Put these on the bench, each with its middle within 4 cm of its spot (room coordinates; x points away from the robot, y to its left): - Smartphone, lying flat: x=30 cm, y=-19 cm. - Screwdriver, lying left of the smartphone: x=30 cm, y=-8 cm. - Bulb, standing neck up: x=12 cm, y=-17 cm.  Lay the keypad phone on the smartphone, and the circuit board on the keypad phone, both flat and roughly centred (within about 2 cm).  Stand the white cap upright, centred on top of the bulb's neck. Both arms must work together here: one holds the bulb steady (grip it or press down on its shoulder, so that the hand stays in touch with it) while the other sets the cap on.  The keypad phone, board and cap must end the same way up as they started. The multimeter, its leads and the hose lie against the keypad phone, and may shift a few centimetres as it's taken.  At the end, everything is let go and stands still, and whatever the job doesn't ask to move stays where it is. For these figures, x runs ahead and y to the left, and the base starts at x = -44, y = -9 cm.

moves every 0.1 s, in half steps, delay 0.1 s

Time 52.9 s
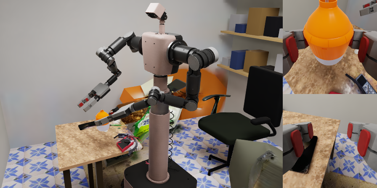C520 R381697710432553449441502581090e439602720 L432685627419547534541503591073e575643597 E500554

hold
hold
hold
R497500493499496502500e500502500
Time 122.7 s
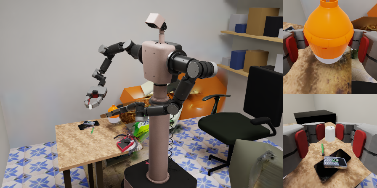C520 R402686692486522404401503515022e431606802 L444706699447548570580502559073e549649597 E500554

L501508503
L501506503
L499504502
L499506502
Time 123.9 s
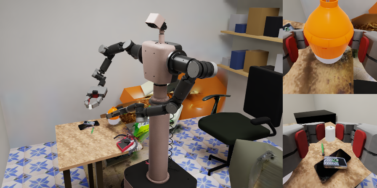C520 R402686692486522404401503515022e431606802 L443710700448550569581503559073e547648598 E500554

L500502500e493494493
L500504500e493494493
L501504503
L502504501
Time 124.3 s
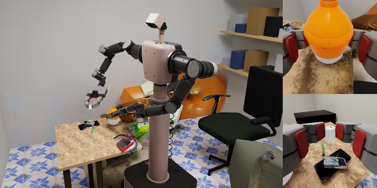C520 R402686692486522404401503515022e431606802 L443710700447549569580502559073e547648598 E500554

hold
hold
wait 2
R520492494497492501500e498498496
R573474475494470501500e486498482
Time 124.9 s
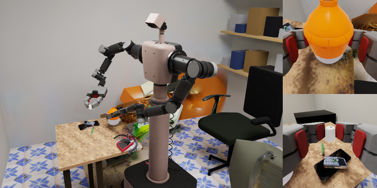C520 R402686693487522403401502514022e431606801 L443711700448550569581503559073e547648598 E500554

R632462469493446503500e473494464
R666460490493430503500e464492452
R667474526502426501500e464488447
R630488548508436503500e470480453
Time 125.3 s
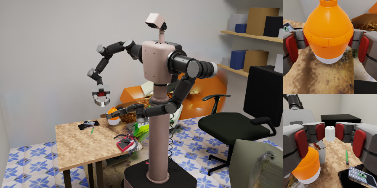C520 R431680691527519406404502473022e426605795 L443711700448550569581503559073e546648598 E500554

R574494544506460501500e480486468
R526498519504484500500e492494486
R505502503
hold
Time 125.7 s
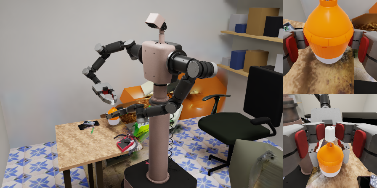C520 R445679698550523416414503449022e422603789 L443711700447550569581503559073e547648598 E500554

hold
hold
R499510497
R501522494
R503518495
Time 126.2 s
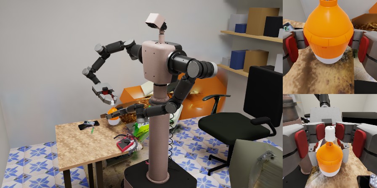C520 R445681697549523416414503450022e422604788 L443711700448550569581503559073e547648598 E500554

R503518495498500499500
R503524495
R505518496
R501506498500500500531
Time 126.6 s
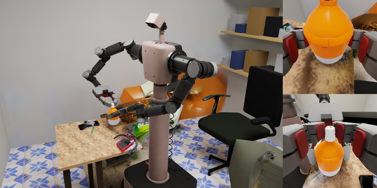C520 R445685696550522416414503450022e423609785 L443711700448550569581503559073e547648598 E500554

R499500502500500500531
R499500502500500500510
R499500502
R499482502
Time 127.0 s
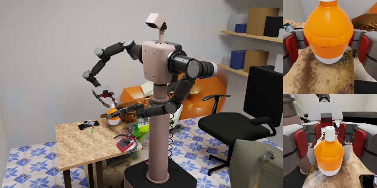C520 R445685696550522416414503450049e423609785 L443711700448550569581503559073e547648598 E500554

R500464500
R498456499
R499454502499500502505
R499462502499500502525
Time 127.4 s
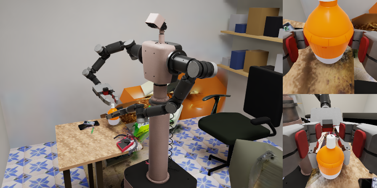C520 R446679696550522416414503449052e422603788 L443711700447550569581503559073e547648598 E500554

R499470502500500500519
R500472500500500500524
R498470499500500500517
R498472499500500500523
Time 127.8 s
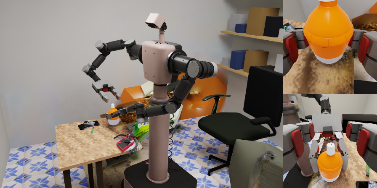C520 R446672696550522416414502449088e423597792 L443711700447550569581503559073e547648598 E500554

R500474500500500500517
R499484502500500500506
R497494501
hold
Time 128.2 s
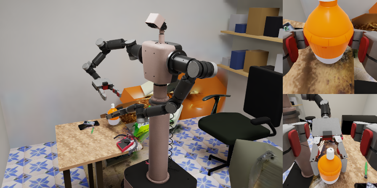C520 R446668696550522416414502449106e423594794 L443711700447550569581503559073e547647598 E500554

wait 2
L500498500498500499537
L501498498498502499537
L501498498499502502512
hold
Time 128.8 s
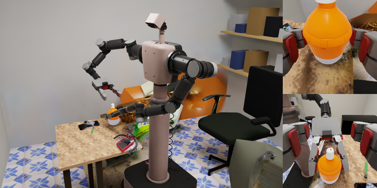C520 R446668696550522416414502449106e423594794 L443710700448550569581503559106e546647597 E500554

L508488486
L519476474
L534462453
L546448437
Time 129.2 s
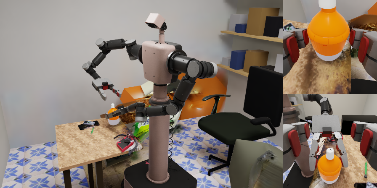C520 R446668696550522416414502449106e423594794 L446706696448550569581502559106e549649591 E500554

L551446433e557522443
L549446434e563522464
L530458448
L520474468
